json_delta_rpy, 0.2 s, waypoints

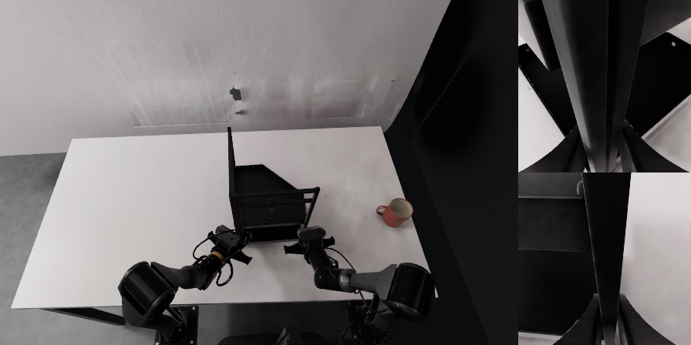R 267 -115 88, 85 14 -51, 16 -99 -2, 11. L 259 98 84, 70 -49 -52, -58 -82 -1, 23. Camera -97 26 1062, 53 0 -85, -3 -100 -2

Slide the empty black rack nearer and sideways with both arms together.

{"right": {"position": {"x": -1.8, "y": 5.8, "z": -1.5}, "rotation": {"roll": -1.3, "pitch": -0.1, "yaw": 0.9}, "grip": 0.09}, "left": {"position": {"x": -2.9, "y": 7.4, "z": -1.0}, "rotation": {"roll": -0.5, "pitch": 0.4, "yaw": 0.8}, "grip": 0.21}}
